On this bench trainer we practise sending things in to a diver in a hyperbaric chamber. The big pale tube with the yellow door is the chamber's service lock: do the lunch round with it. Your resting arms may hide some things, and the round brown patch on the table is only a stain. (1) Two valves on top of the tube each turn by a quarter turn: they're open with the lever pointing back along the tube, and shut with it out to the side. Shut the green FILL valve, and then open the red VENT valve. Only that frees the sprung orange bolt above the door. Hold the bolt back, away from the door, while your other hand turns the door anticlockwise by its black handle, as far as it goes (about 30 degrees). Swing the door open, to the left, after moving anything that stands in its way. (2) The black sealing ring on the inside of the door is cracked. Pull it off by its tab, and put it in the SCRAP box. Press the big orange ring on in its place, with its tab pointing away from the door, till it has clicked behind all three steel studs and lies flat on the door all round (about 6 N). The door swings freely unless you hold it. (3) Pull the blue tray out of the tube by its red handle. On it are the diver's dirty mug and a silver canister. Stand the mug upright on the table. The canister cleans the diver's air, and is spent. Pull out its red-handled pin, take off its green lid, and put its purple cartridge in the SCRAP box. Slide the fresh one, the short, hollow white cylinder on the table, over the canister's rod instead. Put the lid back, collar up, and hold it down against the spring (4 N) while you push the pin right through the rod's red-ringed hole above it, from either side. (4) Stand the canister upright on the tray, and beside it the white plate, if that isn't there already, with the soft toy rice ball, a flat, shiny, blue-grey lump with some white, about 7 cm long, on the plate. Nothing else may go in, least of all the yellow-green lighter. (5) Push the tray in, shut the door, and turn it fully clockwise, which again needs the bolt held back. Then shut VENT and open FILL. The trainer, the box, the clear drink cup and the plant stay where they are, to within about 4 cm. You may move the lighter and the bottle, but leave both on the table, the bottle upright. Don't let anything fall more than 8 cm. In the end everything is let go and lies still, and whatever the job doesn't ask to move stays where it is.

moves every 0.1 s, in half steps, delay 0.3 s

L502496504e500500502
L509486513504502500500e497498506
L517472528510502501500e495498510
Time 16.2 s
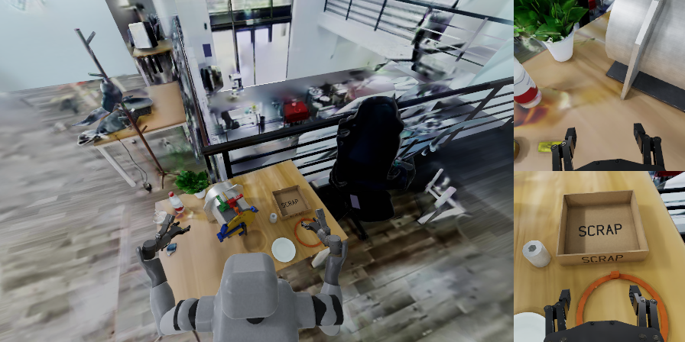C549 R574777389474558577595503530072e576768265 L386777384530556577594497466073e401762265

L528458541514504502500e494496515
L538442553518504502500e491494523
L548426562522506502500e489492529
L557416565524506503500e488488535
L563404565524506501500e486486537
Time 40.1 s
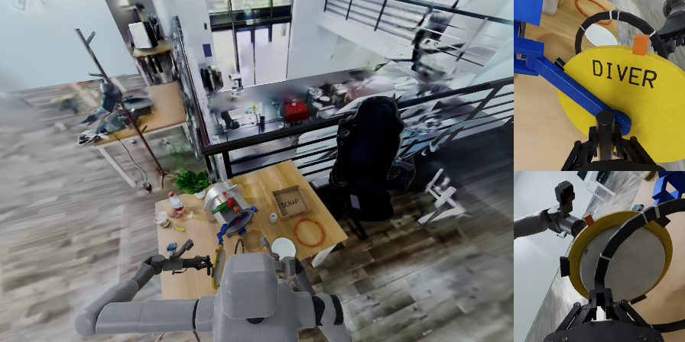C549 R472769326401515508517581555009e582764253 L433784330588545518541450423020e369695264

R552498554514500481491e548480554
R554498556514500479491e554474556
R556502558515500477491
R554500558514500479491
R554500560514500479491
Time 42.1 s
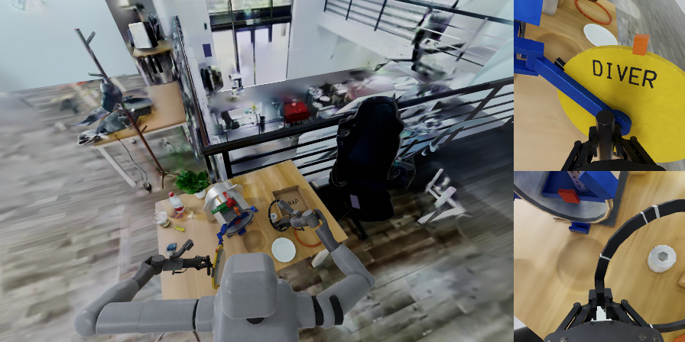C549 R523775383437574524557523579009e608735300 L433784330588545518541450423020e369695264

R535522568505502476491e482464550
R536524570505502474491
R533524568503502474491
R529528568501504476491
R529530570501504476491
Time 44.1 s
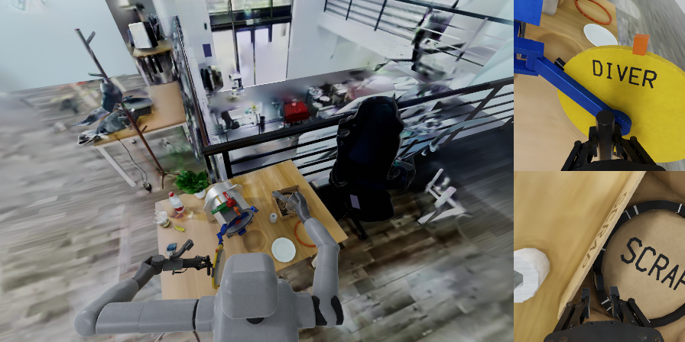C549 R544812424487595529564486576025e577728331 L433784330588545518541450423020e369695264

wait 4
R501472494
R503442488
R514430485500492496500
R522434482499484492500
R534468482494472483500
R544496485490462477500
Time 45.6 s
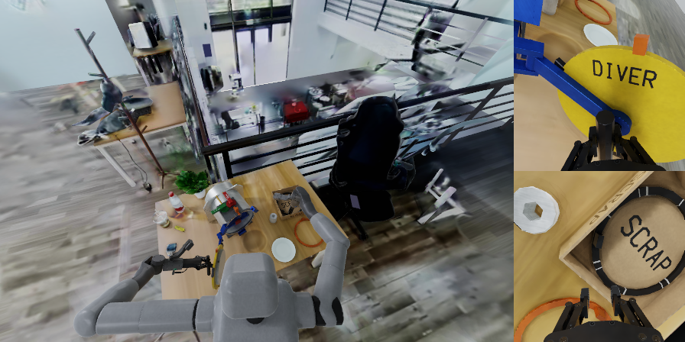C549 R553801417497598519534483593028e584716333 L433784330588545518541450423020e369695264

R544512483491458475500
R544512483489458475500
R542512483489458475500
R540510484490460477500
R538510484490464479500
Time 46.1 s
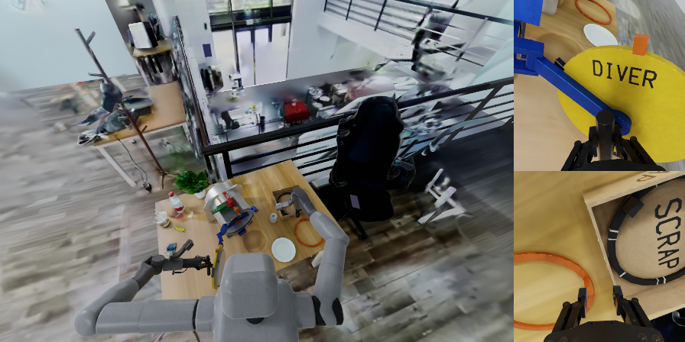C549 R565804413514598512492489599032e583712334 L433784330588545518541450423020e369695264

R523506490495480487500
R509502495498496496500e500488502
Re498490502
R502498502
hold
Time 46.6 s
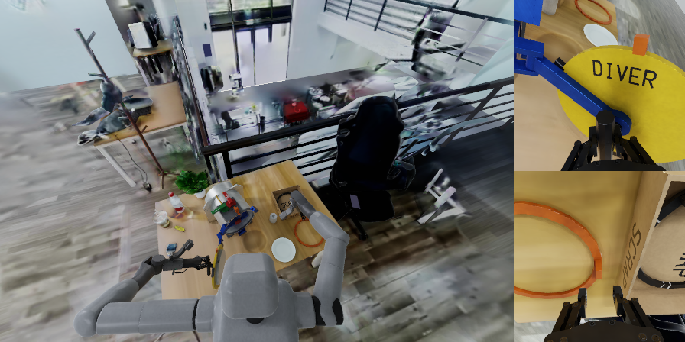C549 R573806409527596510464500593032e582711335 L433784330588545518541450423020e369695264

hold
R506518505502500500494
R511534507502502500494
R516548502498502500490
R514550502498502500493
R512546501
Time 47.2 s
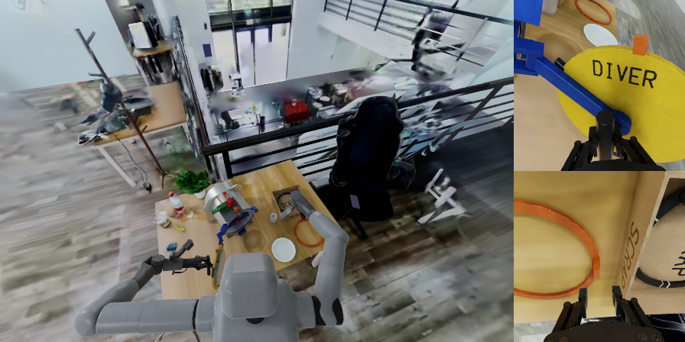C549 R574807410527595511464499593029e581711335 L433784330588545518541450423020e369695264

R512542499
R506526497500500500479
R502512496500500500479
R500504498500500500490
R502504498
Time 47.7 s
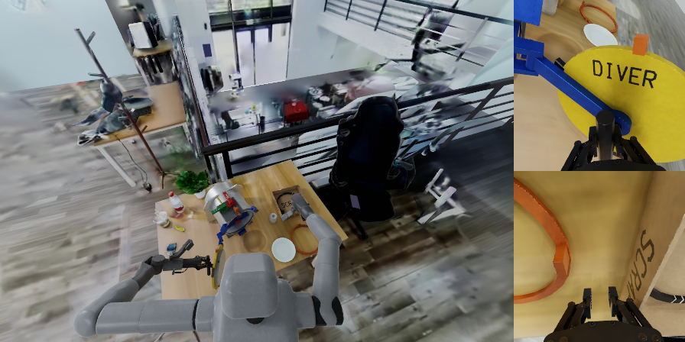C549 R577817412528595511465499594016e576717336 L433784330588545518541450423020e369695264

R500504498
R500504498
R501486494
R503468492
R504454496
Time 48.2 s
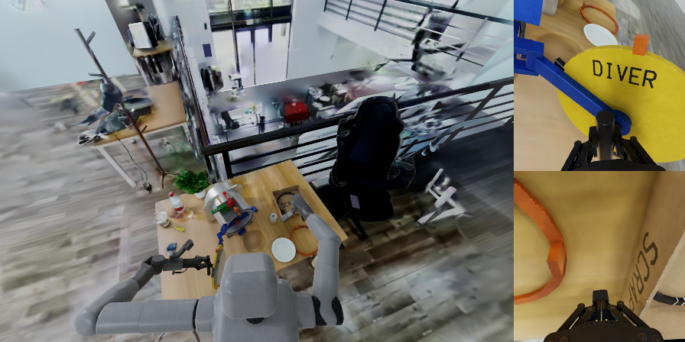C549 R577818412528595511465499594000e576717335 L433784330588545518541450423020e369695264

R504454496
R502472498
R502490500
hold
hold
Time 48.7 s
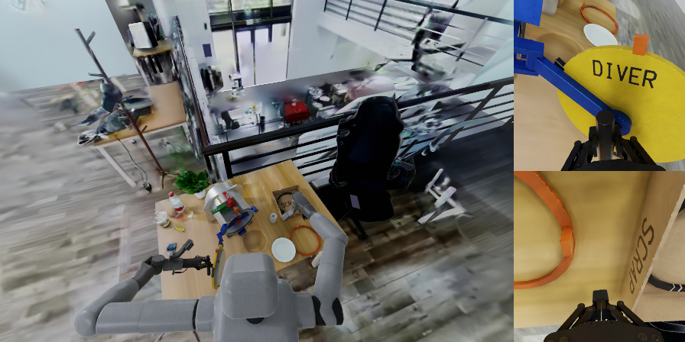C549 R577810410528595511465500594000e582713335 L433784330588545518541450423020e369695264

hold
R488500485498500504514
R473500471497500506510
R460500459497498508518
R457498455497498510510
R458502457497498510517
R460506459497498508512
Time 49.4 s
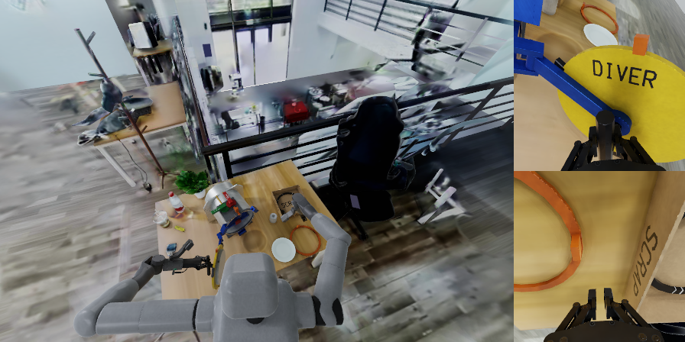C549 R574810406526596510465500594012e585711333 L433784330588545518541450423020e369695264

R477520475497498506508e502496500
R493534491e491504505
R508536503
R504536500
R502524498500500500469
